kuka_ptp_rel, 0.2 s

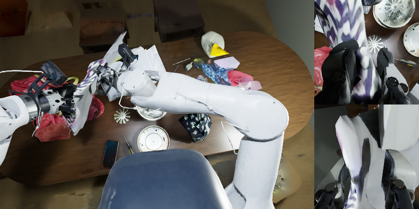R joints -140 83 153 -87 130 13 -16, 513 174 428, 56 67 -50, -28 -41 -87, 42. L joints 15 -11 -50 -114 -15 -15 -71, 419 243 460, 45 -54 -71, -77 -64 0, 22. Camera 185 -14 1030, 28 -3 -96, -12 -99 0

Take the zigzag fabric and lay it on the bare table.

R: PTP_REL {A1 -0.01, A2 0.03, A3 0.00, A4 0.06, A5 -0.01, A6 0.02, A7 0.04}
R: GRIP(0.0)
L: PTP_REL {A1 -0.06, A2 -0.11, A3 0.03, A4 0.10, A5 0.08, A6 -0.14, A7 -0.08}
L: GRIP(55.8)
